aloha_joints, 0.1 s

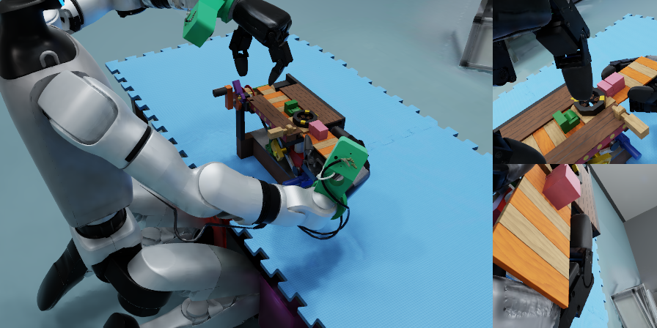R joints -34 -31 27 64 63 -8 31, 381 -163 173, 8 95 31, 100 -8 -1, 48, tips 3 57 128, 0 114 121, -42 46 51. L joints -86 36 -70 13 -8 3 -25, 319 -49 256, -12 -9 -99, -36 93 -4, 51, tips -8 -57 130, -9 -116 125, -46 -48 60. Camera -94 -681 655, 41 67 -62, 85 -53 0
[-1.504, 0.626, -1.218, 0.221, -0.136, 0.054, -0.438, 0.53, -0.008, -0.057, 0.130, -0.009, -0.116, 0.125, -0.046, -0.048, 0.060, -0.595, -0.547, 0.478, 1.110, 1.098, -0.136, 0.549, 0.50, 0.003, 0.057, 0.128, 0.000, 0.114, 0.121, -0.042, 0.046, 0.051]

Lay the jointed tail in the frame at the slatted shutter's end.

[-1.504, 0.626, -1.218, 0.221, -0.136, 0.054, -0.438, 0.60, -0.008, -0.058, 0.130, -0.009, -0.115, 0.125, -0.046, -0.048, 0.060, -0.586, -0.542, 0.485, 1.072, 1.097, -0.127, 0.521, 0.00, 0.003, 0.056, 0.128, 0.000, 0.115, 0.121, -0.042, 0.046, 0.051]
